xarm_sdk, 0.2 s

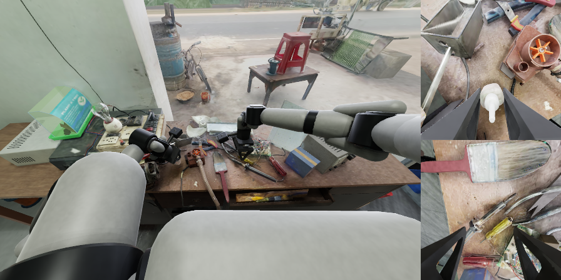R 491 -75 75, -22 2 -98, 97 13 -21, 73. L 474 221 70, 41 -22 -88, -45 -89 1, 32. Base. Camera 64 58 606, 69 1 -72, 1 -100 0
right.set_servo_cartesian([491.3, -74.7, 74.9, -167.7, -2.7, 96.9])
right.set_gripper_position(692)
left.set_servo_cartesian([474.2, 221.5, 70.2, 179.5, -27.9, -26.8])
left.set_gripper_position(307)
base.move(0.0, 0.0, 0.0)

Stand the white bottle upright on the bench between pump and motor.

right.set_servo_cartesian([499.8, -90.4, 78.0, -168.4, -0.7, 85.1])
right.set_gripper_position(697)
left.set_servo_cartesian([470.4, 218.9, 54.5, 178.7, -27.6, -26.4])
left.set_gripper_position(256)
